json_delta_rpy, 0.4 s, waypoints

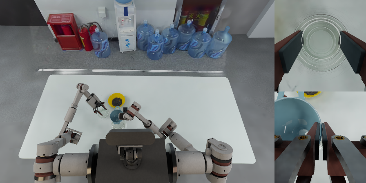R 348 71 252, 41 15 -90, 3 -99 -15, 4. L 477 267 49, -24 -40 -89, -86 50 0, 51. Camera -106 -21 1305, 53 0 -85, -1 -100 -1

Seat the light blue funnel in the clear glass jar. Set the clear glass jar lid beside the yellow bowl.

{"right": {"position": {"x": 1.4, "y": 0.9, "z": -3.6}, "rotation": {"roll": 0.1, "pitch": -0.4, "yaw": -0.1}, "grip": 0.00}, "left": {"position": {"x": -0.3, "y": -0.5, "z": -3.1}, "rotation": {"roll": -0.1, "pitch": 0.2, "yaw": -0.1}, "grip": 1.00}}
